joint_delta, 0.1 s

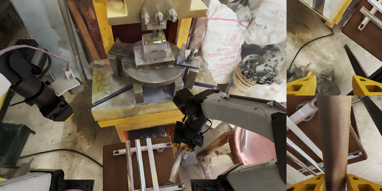R joints 27 84 42 -54 -14 49, 149 -148 727, -21 18 -96, -39 -92 -9, 21. L joints -2 71 72 -83 8 43, 213 244 896, 14 -14 -98, -71 -70 0, 39. Camera -59 -19 1347, 58 2 -81, 0 -100 -2

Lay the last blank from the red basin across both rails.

R615505440608530523479 L500500500500500500501
